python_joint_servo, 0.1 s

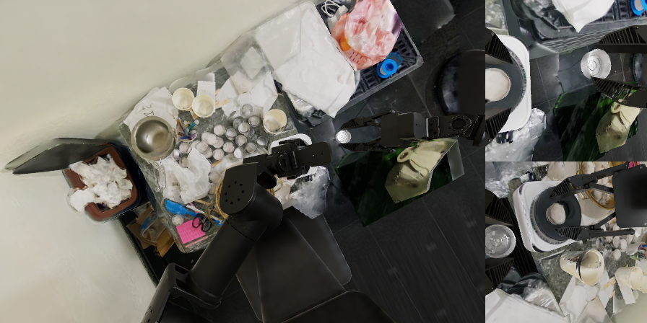R joints -16 -81 72 -98 -35 -13 20, 272 -307 131, 28 61 -74, 91 -41 0, 37. L joints -22 3 -63 -79 -26 33 -55, 271 -189 85, -14 -56 -82, -97 24 0, 50. Camera 331 -23 762, 1 1 -100, -44 -90 -1
right.servo_j([-0.280, -1.418, 1.265, -1.704, -0.606, -0.232, 0.351])
right.gripper.move(0.037)
left.servo_j([-0.380, 0.051, -1.103, -1.378, -0.450, 0.570, -0.951])
left.gripper.move(0.050)

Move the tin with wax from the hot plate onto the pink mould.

right.gripper.move(0.026)
left.servo_j([-0.407, 0.065, -1.135, -1.377, -0.417, 0.577, -0.933])
left.gripper.move(0.028)
